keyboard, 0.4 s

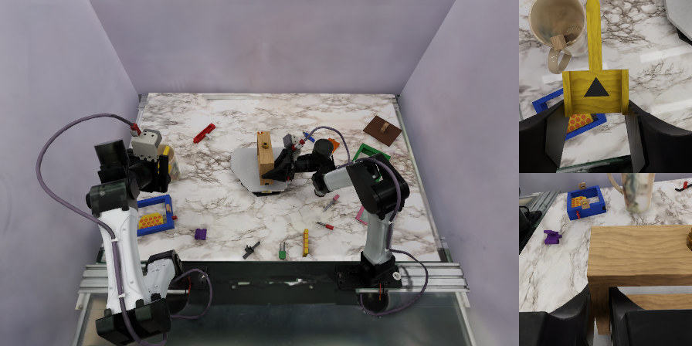R 26 830 473, -100 -1 -9, -9 13 99, 12. L -281 712 395, 13 67 73, 98 0 -18, 56. Camera 951, 1 87 50, 100 -1 0

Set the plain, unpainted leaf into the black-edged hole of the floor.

R> a1 f6 s2 i2 x12 L> x10
